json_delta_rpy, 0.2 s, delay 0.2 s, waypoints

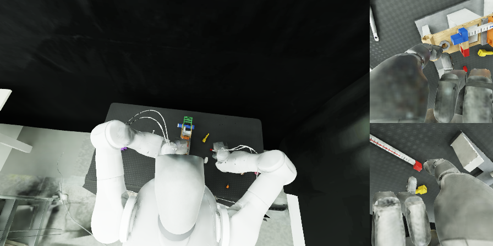R 411 -205 74, 1 0 -100, -99 17 -1, 25, tips -42 -80 196, -39 -111 195, -21 -77 97, -3 -80 91, 17 -87 79. L 376 24 145, 26 11 -96, 45 -89 2, 3, tips -39 94 187, -38 102 188, -20 80 100, 0 82 92, 19 85 84. Camera 52 -12 1242, 43 2 -90, 10 -99 2

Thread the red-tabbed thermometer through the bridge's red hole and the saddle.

{"right": {"position": {"x": 26.6, "y": 14.5, "z": -31.5}, "rotation": {"roll": -0.2, "pitch": 0.0, "yaw": 0.0}, "grip": 0.25, "thumb": {"thumb_x": 0.0, "thumb_y": 0.1, "thumb_z": 0.0}, "index": {"index_x": 0.2, "index_y": 0.5, "index_z": -0.2}, "middle": {"middle_x": -0.1, "middle_y": -0.1, "middle_z": -0.1}}, "left": {"position": {"x": 0.1, "y": 0.2, "z": 0.8}, "rotation": {"roll": 0.0, "pitch": -0.1, "yaw": -0.1}, "grip": 0.04, "thumb": {"thumb_x": -0.1, "thumb_y": 0.0, "thumb_z": 0.0}, "ring": {"ring_x": 0.0, "ring_y": 0.0, "ring_z": 0.1}, "little": {"little_x": 0.0, "little_y": 0.1, "little_z": -0.1}}}
